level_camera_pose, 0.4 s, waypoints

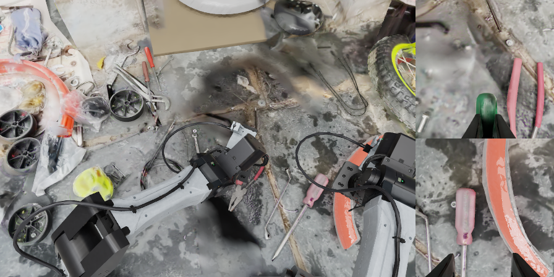R 334 687 184, 18 94 29, 84 1 -54, 42. L 78 761 285, 25 80 55, 92 -2 -40, 11. Camera 859, 0 91 40, 100 0 0
R584672296518594529584501446042 L520690321525580555592498460011

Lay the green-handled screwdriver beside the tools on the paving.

R584672296518594529584500446043 L535694308530581551586499450000
